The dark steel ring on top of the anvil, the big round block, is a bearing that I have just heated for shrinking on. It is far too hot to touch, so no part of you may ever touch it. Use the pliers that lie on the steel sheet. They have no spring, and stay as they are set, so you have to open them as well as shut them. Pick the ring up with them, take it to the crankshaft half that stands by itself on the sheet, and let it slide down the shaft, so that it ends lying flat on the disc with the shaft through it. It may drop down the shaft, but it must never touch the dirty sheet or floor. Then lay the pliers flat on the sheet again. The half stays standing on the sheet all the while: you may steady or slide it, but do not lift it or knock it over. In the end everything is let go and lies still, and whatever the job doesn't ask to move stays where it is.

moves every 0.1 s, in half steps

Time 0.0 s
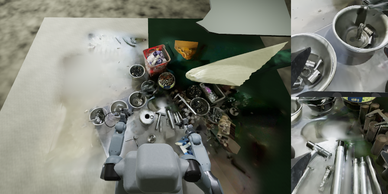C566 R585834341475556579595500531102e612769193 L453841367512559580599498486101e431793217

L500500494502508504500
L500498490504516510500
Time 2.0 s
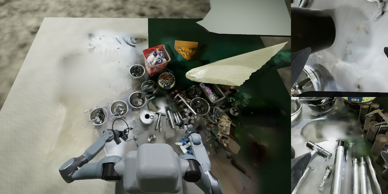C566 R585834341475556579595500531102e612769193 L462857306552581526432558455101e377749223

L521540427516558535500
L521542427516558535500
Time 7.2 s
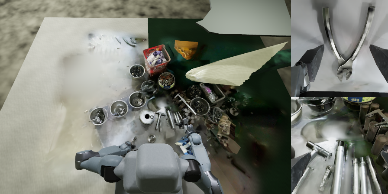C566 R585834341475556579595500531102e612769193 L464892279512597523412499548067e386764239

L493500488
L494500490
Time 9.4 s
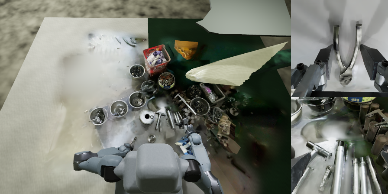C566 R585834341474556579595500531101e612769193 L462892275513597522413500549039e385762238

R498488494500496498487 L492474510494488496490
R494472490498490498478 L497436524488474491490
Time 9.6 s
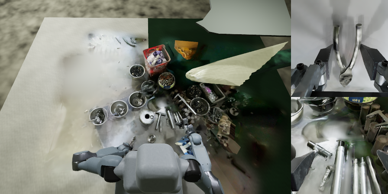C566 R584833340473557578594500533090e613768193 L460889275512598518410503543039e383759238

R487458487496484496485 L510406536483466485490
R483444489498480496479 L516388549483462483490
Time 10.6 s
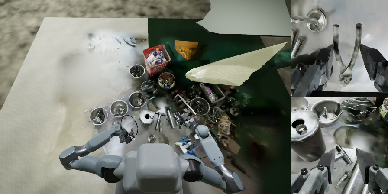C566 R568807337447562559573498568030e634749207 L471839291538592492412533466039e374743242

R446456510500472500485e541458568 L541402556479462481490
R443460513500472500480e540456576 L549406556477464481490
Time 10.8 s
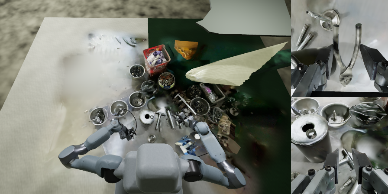C566 R562802338442562553566498575018e638746214 L475829295545588489420535451039e375743244

R447468514500472500487 L549410560477464481490
R443472515500472502485 L555414560477464479490
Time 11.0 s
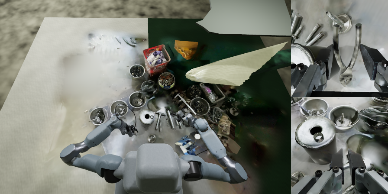C566 R556799339436562546558499581006e640744221 L481821300553584487430535438039e376744247

R445474519502472502492 L555418560477464479490
R443480519502472502500e497516572 L561424561477464477490
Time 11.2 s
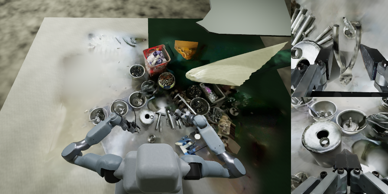C566 R550797340431561540550499587000e640745228 L486813305561578487441533426039e377747250

R441484519502474502500e489526573 L563428563475466475490
R439488519502474504500 L563436565475466473490
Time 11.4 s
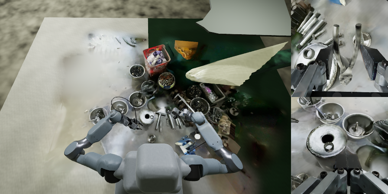C566 R544796341427560533541499591000e639748235 L493806310569571487454530416039e380750253

R437490517500474506500 L563442569475466473490
R437496519500474504500 L565454573473468473490
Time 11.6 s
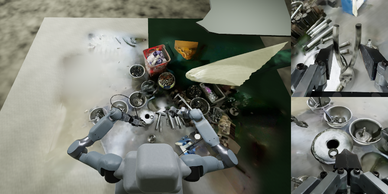C566 R538795342424559526532500595000e636753242 L499801317577563489467524409039e383754255

R437500519502474504500 L566460577473470471490
R439506515502474506500 L562476583474472467490
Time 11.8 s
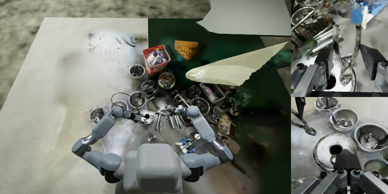C566 R531795344420557519523499597000e632757249 L506798324584554491478518404039e388759258

R445510513502476506500 L556488590474472465490
R450514510500480504500 L546510592474474465490
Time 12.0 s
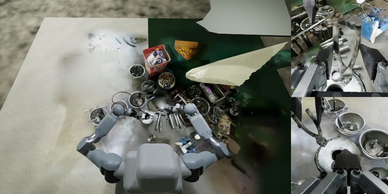C566 R526797344418556513515499599000e628760254 L512797332590542494489511401039e393765261

R454514510500482504500 L538524596474478465490
R462514508500484504500 L520528577481484475490
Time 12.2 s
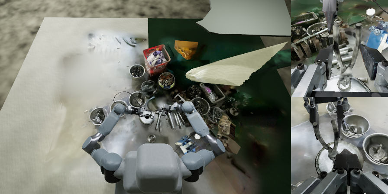C566 R521798345417555508508499600000e625762259 L516800340595532497496504400039e400770263

R468514505500486504500 L508526554489490482490
R476512505500490502500 L499508530496494492490
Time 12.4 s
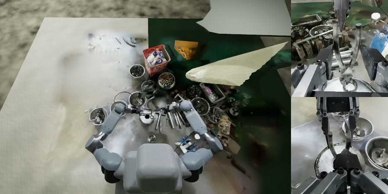C566 R518799345416553504504499600000e623763262 L516803345596527499499501400039e403773264

R480510503500492502500 L501498514
R488506503500494502500 L502490506
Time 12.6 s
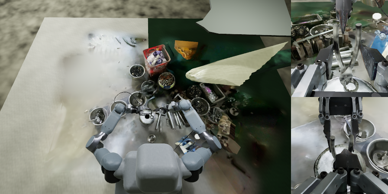C566 R516800346415553502501499600000e621764264 L516803345596527499499500400039e404773264

R492506500e501490514 L502488506
R496504502e504488510 L502488504
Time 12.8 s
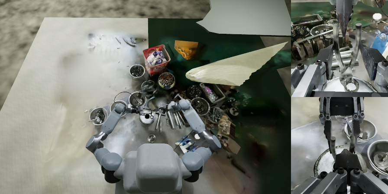C566 R516800346415552501501499600000e621763265 L516803345596527500500500400039e404773264

L502490502
L502496500
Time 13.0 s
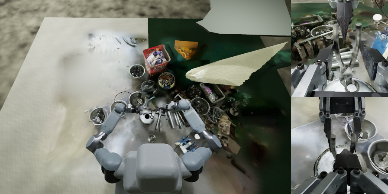C566 R516800346415553501500499600000e622763265 L516802346596527500500500400039e404773264

hold
hold
R498506496
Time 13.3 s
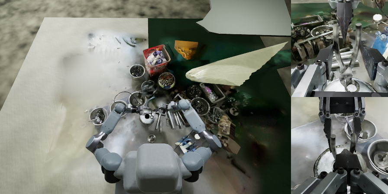C566 R516800346415553501501499600000e622763265 L516802346596527500500500400039e404773264

R496512494 L500502500
R488520491500498500514 L502504500
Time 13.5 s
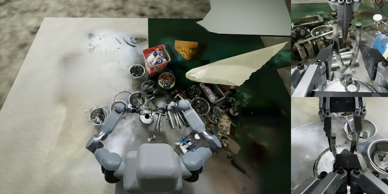C566 R515802345415553501501499600001e621763265 L516802346596527500500500400039e404773264

R484520493500498500508 L502506500
R486514497500500500506 L502506500
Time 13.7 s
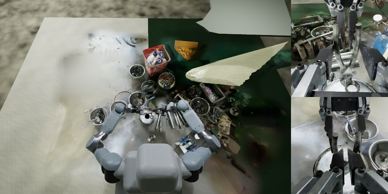C566 R514803345415553501500499600007e621764265 L516802346596526500500500400039e404773264

R492512498500500500540 L500508498
R492514496500500500540 L502512498
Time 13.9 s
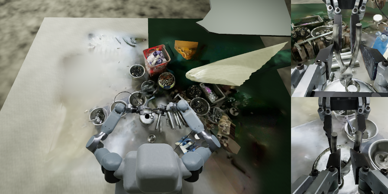C566 R513804345415553501500498600016e620764265 L516802346596527500500501400040e404773264

R494514496500500500540 L502514498500500500506
R498514494498498500540 L504512496
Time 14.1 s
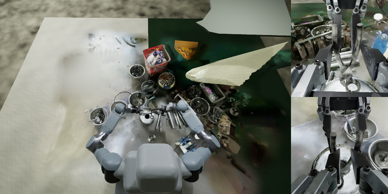C566 R513805345415553501501498600017e620765265 L516804346596527500500500400041e404773264

R498512494498498500540 L506512496500500500514
R498510494500498500540 L506510496
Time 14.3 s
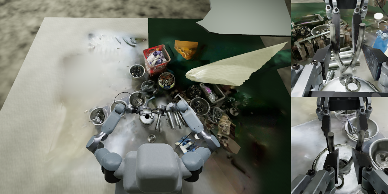C566 R513806345415552501500498600026e620765265 L516804346596527500500501400051e404774264

R498510496500500500536 L506508496
R500512494498500500527 L506508496500502498494
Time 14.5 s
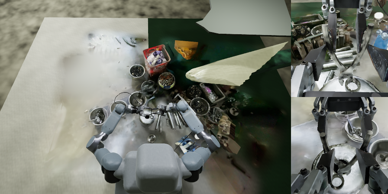C566 R513806345415552501500498600034e620765264 L516805346596527500500501400060e404774264

R500510496498500498524 L506508498
R500510496500500498523 L506506498
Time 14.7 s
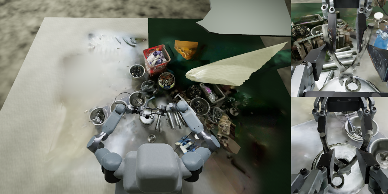C566 R513807345415553501500499600034e620765264 L517806346596526500500500400059e405774264

R498506496500498500523 L504502498
R498504496500498500523 L504500496500500500507
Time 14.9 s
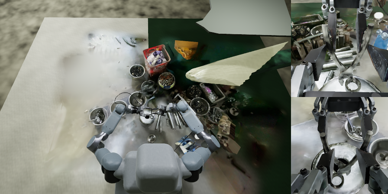C566 R513807345415553501500498600034e620765264 L517806346596526500500500400059e405774264

R498504496498500500523 L504500496
R498504496498500500523 L504500496
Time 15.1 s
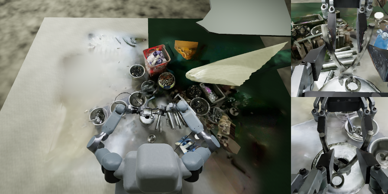C566 R514807345415553501500498600035e620765264 L517806346596526500500500400061e405774264

R498504496500500500522 L504498498
R498502496500500500522 L502498498
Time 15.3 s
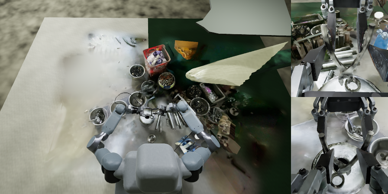C566 R513807345415553501500499600036e620765264 L517807346596527500500500400061e405774264

R498502496500500500522 L502498498
R498500498500498500522 L504496498
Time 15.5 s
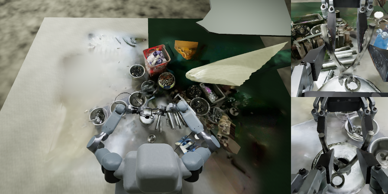C566 R513807345415553501500498600036e620765264 L517807345596527500500500400061e405774264

R498500498500498500521 L504496498
R500506496500500500521 L506502498
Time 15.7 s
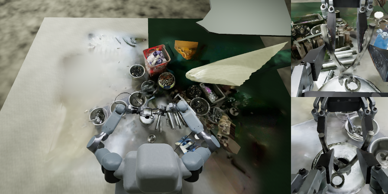C566 R513808345415553501500498600036e620765264 L517807345596527500500500400062e405774264

R504510494500500500521 L508506496
R504520494500500500521 L510516496
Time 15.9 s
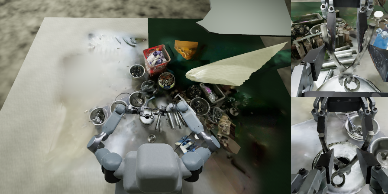C566 R514809344415553501500498600036e620765264 L517808345596527500500500400062e405775264

R504526496500500500521 L508522498
R502524498498500500521 L506520498500500500490
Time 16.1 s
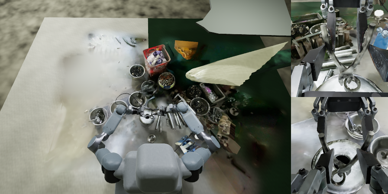C566 R514811344415553501500498600036e620766263 L518810345596527500500500400062e406775264

R498518498498500500521 L504514500
R498508500500500500505 L504504500
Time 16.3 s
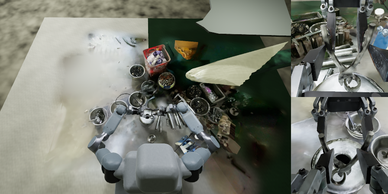C566 R514812344415553501500499600036e620766263 L518811345596527500500500400062e406775264

R498504498500500500505
hold
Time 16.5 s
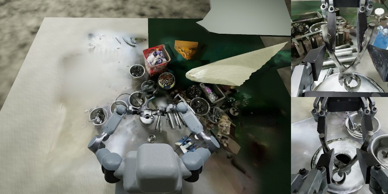C566 R514812344415553501500498600035e620766263 L518811345596527500500500400061e406775264

L502496500
R498500498500500500495 L504496500
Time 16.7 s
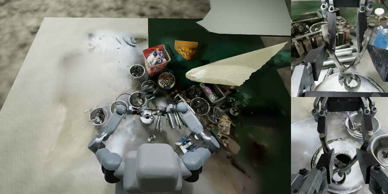C566 R514812344415553501500498600034e620766263 L518811345596527500500500400060e406775264

R498500498500500500495 L504496500
R498500498500498500491 L504496500500502498460
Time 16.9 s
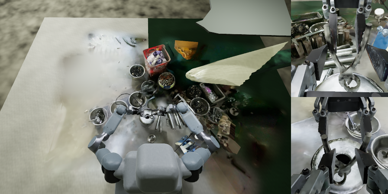C566 R514812344415553501500498600029e620766263 L518811345596527500500500400056e407775264

R500500498500498500494 L502496500500500498460
R500498500500500500491 L500496502500500500460
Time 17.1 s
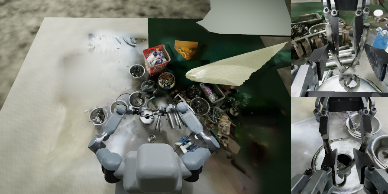C566 R514812344415553501500499600024e620766263 L519810344597526499499501400052e407776264

R500498502500500500494 L496500502500500500460
R500492502500500500489 L496496502500500500460
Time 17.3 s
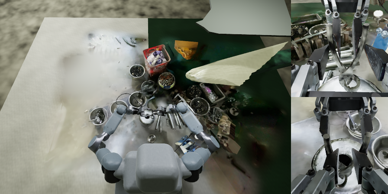C566 R514812344415553501500499600020e620766263 L519810345597526499499501400051e407776264

R502488502500500500491 L496494502500500502460
R502478502500500500482 L496484502500500502460
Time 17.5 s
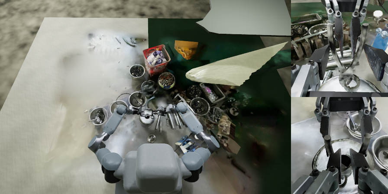C566 R514811343415553500500499600011e620766263 L519809344596526499499500400050e407775264

R502470504500500500486 L496476502
R502476506502500500493 L496482502
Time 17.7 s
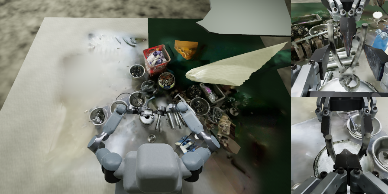C566 R514809343415553500499499600000e620765264 L519807345596526499499501400049e406775264

R502488504 L496494502
R504496502 L496500502
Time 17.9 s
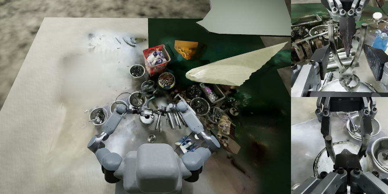C566 R514808343415553500499499600000e620765264 L519806345596526499499501400049e406775264

R504496502 L496502502
R504496502 L496502502
R502496504 L496502502
L496502502
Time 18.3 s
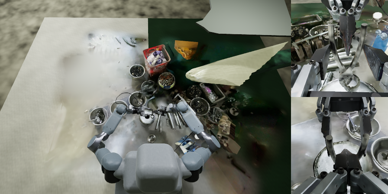C566 R514808344415553500499498600000e620765264 L518806345596526499499501400048e406775264

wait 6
R500498492 L500496492
R499494484 L499492484
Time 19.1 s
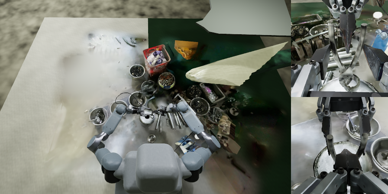C566 R514808343415553500500499600000e621765263 L518806344596527500499501400048e405774263

R496488462 L498486460
R493484444 L499484442
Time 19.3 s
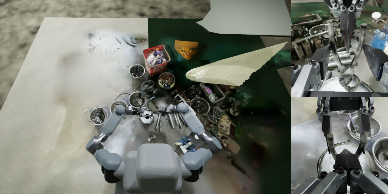C566 R514806340415553501500499600000e623764260 L517805341596527500500501400048e403774260

R492492416 L498490416
R489500400 L499496400
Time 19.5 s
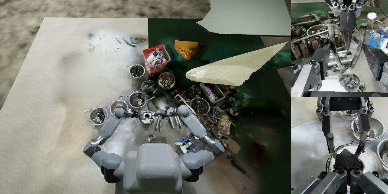C566 R513806332415553501500498600000e626763255 L516805333596527500500501400048e399773254

R489522390 L497516390
R487534392 L499530392
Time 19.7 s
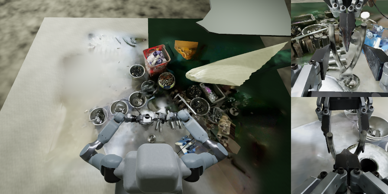C566 R513808322415553501500498600000e629761248 L516807323596527500500501400048e395772247

R489552400 L497550402
R490562410 L498560410
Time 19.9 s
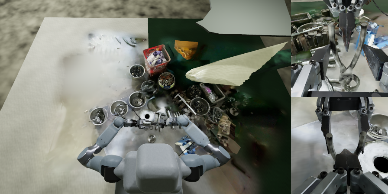C566 R512813314415553501500498600000e631760242 L515812314596527500500502400048e393771241

R493564428 L499560432
R493558444 L501556444
